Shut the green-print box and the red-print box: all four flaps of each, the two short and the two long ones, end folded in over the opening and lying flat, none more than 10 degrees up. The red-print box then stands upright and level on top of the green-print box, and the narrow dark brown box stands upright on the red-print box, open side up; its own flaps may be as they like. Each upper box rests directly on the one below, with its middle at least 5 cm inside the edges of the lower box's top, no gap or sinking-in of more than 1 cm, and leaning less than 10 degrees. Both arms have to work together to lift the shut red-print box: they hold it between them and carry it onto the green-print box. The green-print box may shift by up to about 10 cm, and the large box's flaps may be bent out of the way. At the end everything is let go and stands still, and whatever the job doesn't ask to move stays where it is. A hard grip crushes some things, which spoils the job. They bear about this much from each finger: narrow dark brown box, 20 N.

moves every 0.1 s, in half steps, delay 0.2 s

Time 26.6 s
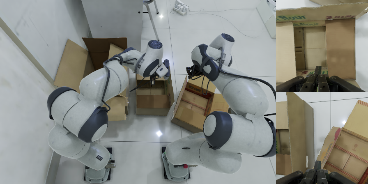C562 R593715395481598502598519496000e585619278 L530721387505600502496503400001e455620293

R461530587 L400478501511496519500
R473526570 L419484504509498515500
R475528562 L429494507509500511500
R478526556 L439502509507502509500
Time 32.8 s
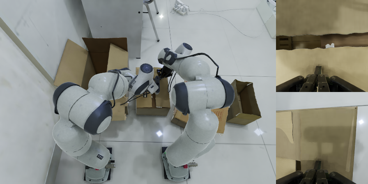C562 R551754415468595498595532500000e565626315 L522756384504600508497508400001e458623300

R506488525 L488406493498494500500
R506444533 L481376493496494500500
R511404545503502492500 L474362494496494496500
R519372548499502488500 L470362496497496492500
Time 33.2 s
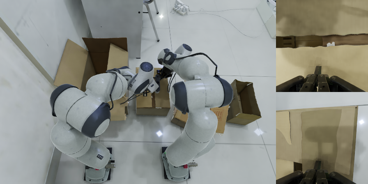C562 R551754416468595499595532500000e565627315 L521749384503600509498509400001e456621296

R541386541494504475500 L468376498499498486500
R562414535491504465500 L466392499499500482500
R564454527491506463500 L472418498497500484500
R566480525489506459500 L470426500499500480500
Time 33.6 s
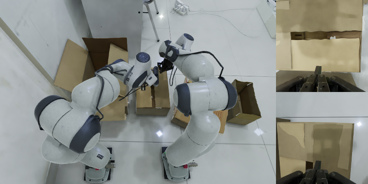C562 R552738422472596499596528501000e567625312 L517729385506599512500512401001e450618285

R570492523489506455500 L468428502500500478500
R564496525489506457500 L472436500500500478500
R566498529489506455500 L465432505502500474500
R570498531489506453500 L461428507502500470500
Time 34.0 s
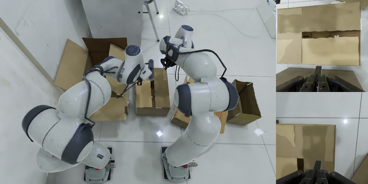C562 R561731423487599496599513499000e567625312 L512717388515598515501515401001e445618277

R566498531491506455500 L465436505502500472500
R574496534492506451500 L476456500502500478500
R584494534490506445500 L493478491499500486500
R596494535491508439500 L507494486497500492500
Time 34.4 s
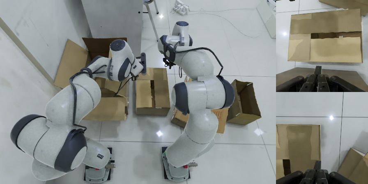C562 R569730424504600491600496498000e565626315 L506707391526595519503519402001e441618271

R599494540491508437500 L513500489494502494500
R603494544493508435500 L515502491494502494500
R605494546493506435500 L515500493494502494500
R607502546493506435540 L513500493494500494500
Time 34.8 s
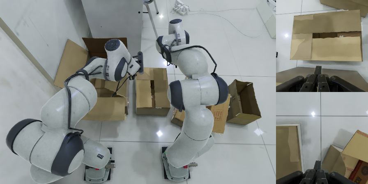C562 R581728426526595486596473497000e562629320 L504705391528594520503520402001e439618269

R607508548493504437540 L510500495
R587508545496504448540 L506502496
R583518544498504452540 L504502498
R583526542498502452540
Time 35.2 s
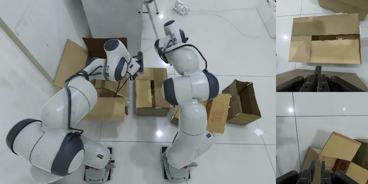C562 R596729429548585481587450497022e558635327 L505705390530593518504518402001e439618269

R583528540497502454540
R563522537501500460533
R555520540503500466520 L502500504
R547516540504498468507 L502500504
